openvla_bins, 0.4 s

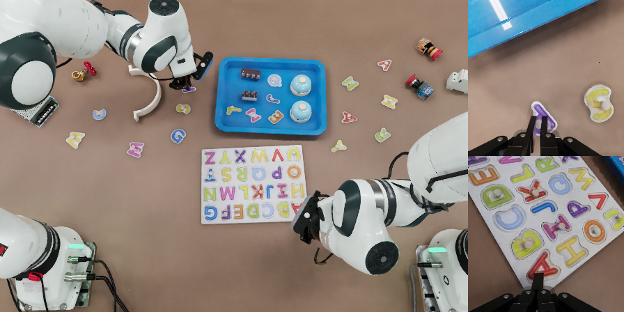R 194 160 1025, -23 -9 97, 49 -87 3, 0. L -151 -226 1187, 3 36 93, -44 84 -31, 9. Camera 1043, -3 -35 -93

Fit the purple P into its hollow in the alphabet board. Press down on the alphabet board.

128 129 128 128 128 128 0 138 126 89 127 117 99 0
